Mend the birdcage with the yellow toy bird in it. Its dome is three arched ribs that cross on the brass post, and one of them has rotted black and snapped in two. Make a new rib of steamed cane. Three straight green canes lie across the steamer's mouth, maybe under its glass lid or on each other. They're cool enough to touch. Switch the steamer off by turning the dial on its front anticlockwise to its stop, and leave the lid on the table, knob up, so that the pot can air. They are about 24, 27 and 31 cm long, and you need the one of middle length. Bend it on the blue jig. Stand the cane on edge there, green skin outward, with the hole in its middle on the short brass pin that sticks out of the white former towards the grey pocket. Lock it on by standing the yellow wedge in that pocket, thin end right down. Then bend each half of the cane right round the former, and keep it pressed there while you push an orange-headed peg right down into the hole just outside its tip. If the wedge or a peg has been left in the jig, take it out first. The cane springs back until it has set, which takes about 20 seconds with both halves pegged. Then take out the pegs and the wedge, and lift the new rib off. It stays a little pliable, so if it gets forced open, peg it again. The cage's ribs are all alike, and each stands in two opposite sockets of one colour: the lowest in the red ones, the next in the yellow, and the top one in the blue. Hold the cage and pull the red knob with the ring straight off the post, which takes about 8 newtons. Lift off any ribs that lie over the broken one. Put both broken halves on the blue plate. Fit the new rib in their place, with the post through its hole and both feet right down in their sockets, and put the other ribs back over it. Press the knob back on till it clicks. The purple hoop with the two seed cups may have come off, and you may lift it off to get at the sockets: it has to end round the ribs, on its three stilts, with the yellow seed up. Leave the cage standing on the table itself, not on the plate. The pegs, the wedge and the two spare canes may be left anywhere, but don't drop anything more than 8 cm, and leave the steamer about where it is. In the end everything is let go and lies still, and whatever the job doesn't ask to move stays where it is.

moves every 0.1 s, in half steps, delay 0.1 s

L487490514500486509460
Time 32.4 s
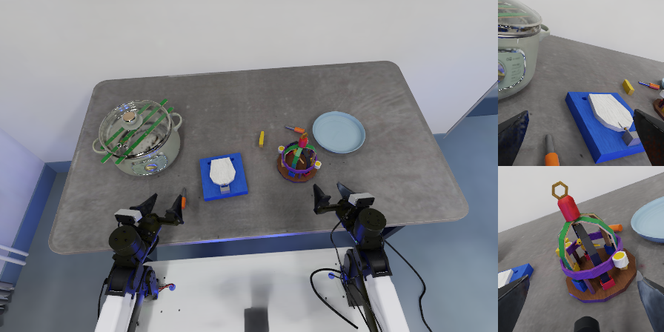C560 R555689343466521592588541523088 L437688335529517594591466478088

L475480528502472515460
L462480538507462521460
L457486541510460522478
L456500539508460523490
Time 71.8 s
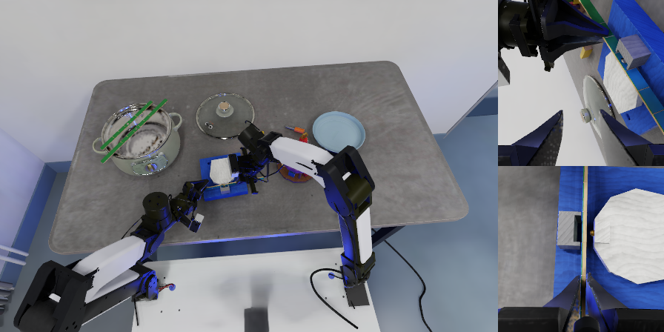C560 R486712356453588493481498598003 L465692347558530576466594489030

R502514503500502500498
R502508503
R501504502
hold
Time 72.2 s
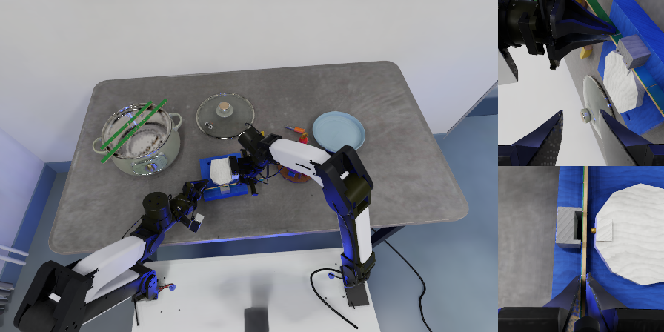C560 R486714356452588493481498598003 L465692347558530576466594489030

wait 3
R505500504498502501498
R507500508498504501498
R505500509
R499500507
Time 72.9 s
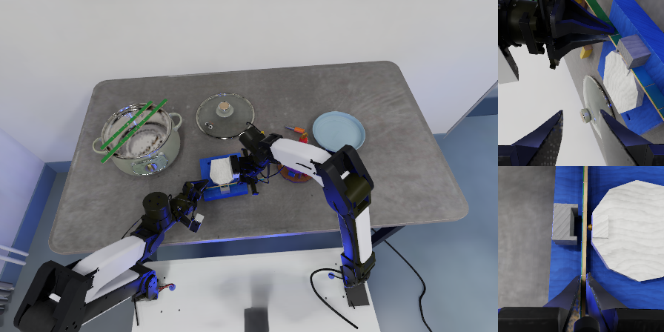C560 R487714357452588493482498598003 L465692347558530576466594489030

R497500506
R499500507
R500500500
R500500496
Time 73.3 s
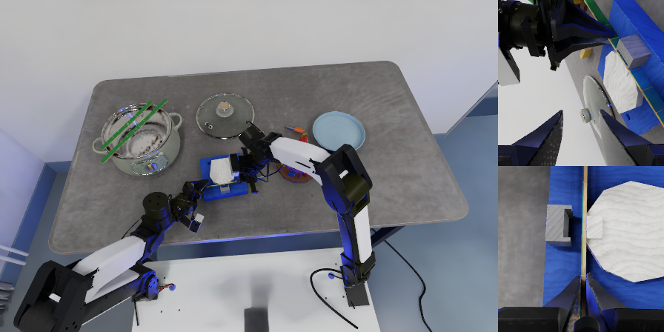C560 R486714358452587493482498598003 L465692347558530576466594489030

hold
hold
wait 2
R503500501500500500520
R503500501500500500520
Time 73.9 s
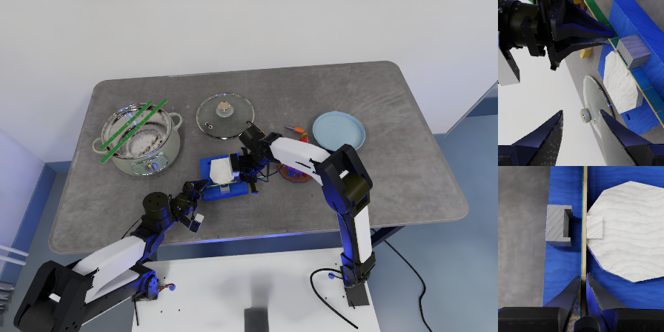C560 R487714358452587493483498598008 L465692347558530576466594489030

R500500500500500500514
hold
hold
hold
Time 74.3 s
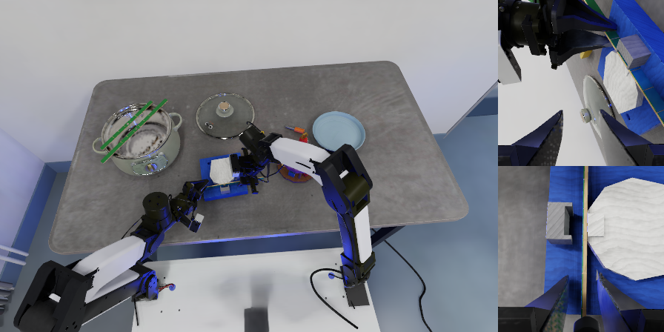C560 R487715357452588493483498598022 L465692347558530576466594489030

hold
R501470497
R501442495
R517436474510504506500 L517506518500504512506
R533450453518508508500 L531510535498508522506
R533466453521510509500 L533512539499510526500
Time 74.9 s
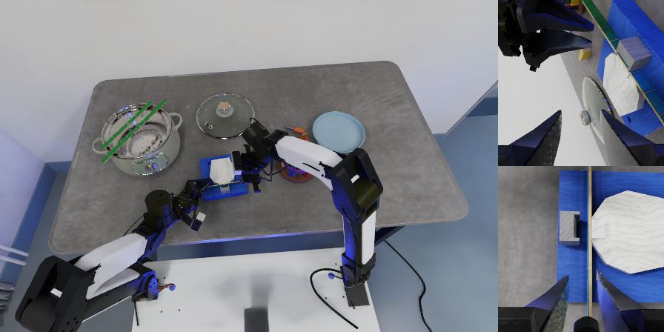C560 R491705353450587498485493599022 L468693350558534574461591489035

R529466458525510511500 L531516538497510527500
R531466457525512511500 L532518537495508528500
R533462453526512513500 L533518539496508530500
R533462453526512513500 L533520539496510530500
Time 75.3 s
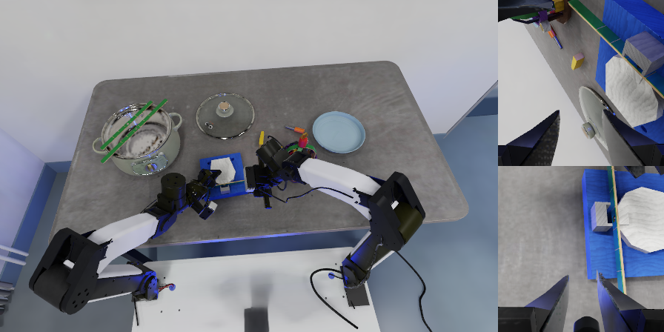C560 R498700343446583514492478597022 L475695358556544570446583491035

R535462452526514513500 L532522539496510530500
R535462452526514513500 L532522537496510530500
R520474475517510509500 L538522543496510534500
R505486497507506505500 L542526550494512538500
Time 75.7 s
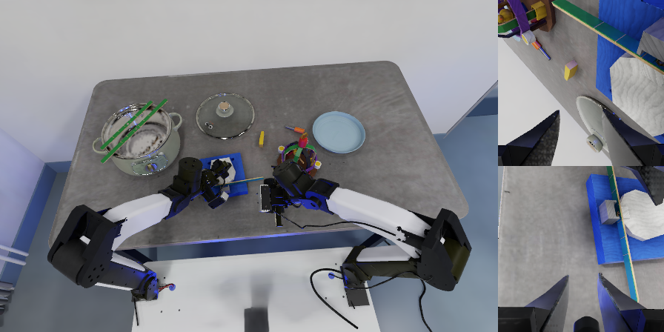C560 R505694334442576529500465594022 L482697366551555566431572493035

R499494505 L529522534495510528500
R498494504 L528526533494510529500
R498494504 L535526542495512535500
R498494504 L528522533495508528500
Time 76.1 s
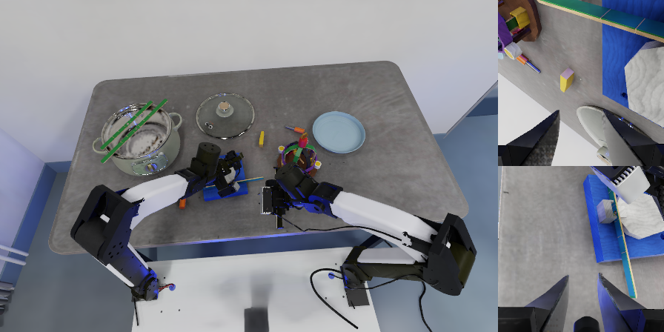C560 R505694334442576530501464593022 L490700375544566562418557497035

R498494504 L527524531494510531500
R497494502 L536526544495512535500
R497494502 L528524533495510528500
R499494503 L524530530494510529500
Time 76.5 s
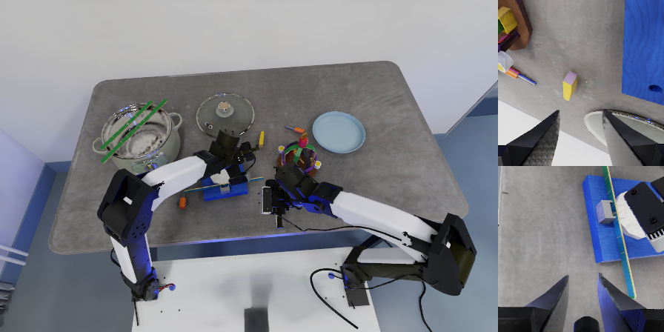C560 R505694334442576530501464593022 L497702382535573558409542502035

R498494501 L533528541492510534500
R498494501 L529524532494510529500
R498496501 L520528523493508527500
R498496501 L519526526494508526500
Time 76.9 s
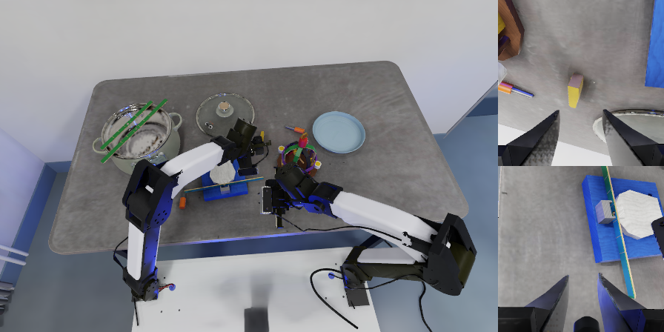C560 R505694334442576530501464593022 L503704389526579555404528506035

R498494501 L519526526494508526500
R498494501 L514526517492508523500
R498496501 L505522509495504515500
R498494501 L501526506495502512500
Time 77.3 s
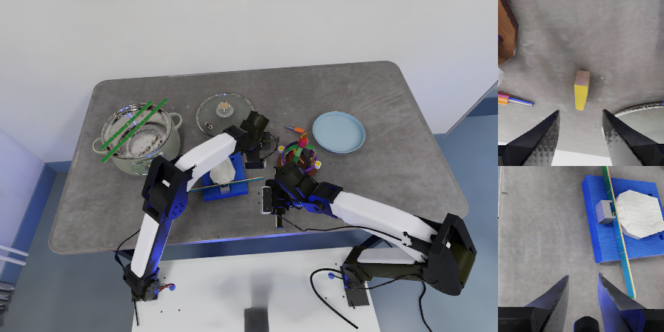C560 R505694334442576530501464593022 L507706394519583553402517509035

R498494501 L502526508496502509500
R498494501 L504528507496504509500
R498494501 L504526507496504509500
R498496501 L504524507498502508500
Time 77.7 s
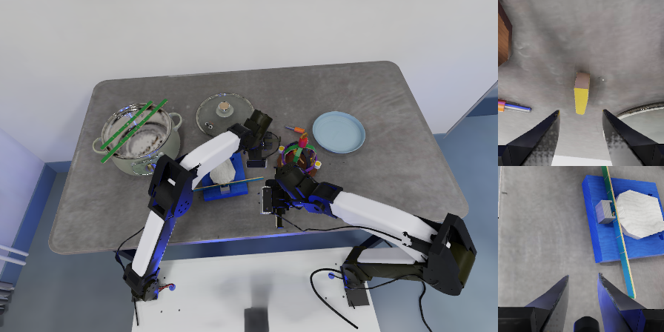C560 R505694334442576530502464593022 L508708396517583552401513510035

R498496501 L504526507497502506500
L503526505497502506500
L499522503497502506500
L497518499496502505500
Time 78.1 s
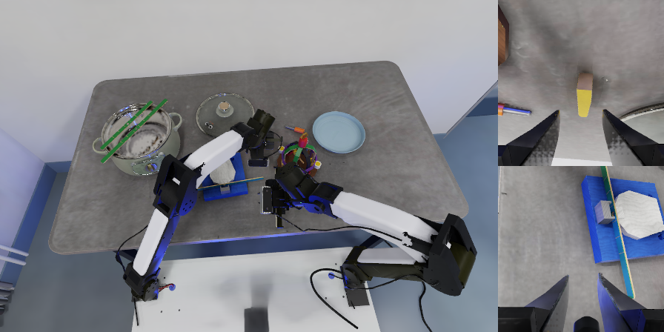C560 R505694334442576530502464593022 L509710397516584552401511511035

L496516498
L496516498
L496518498
L496516498
L496516498
L497516499
L497516499
L496516498
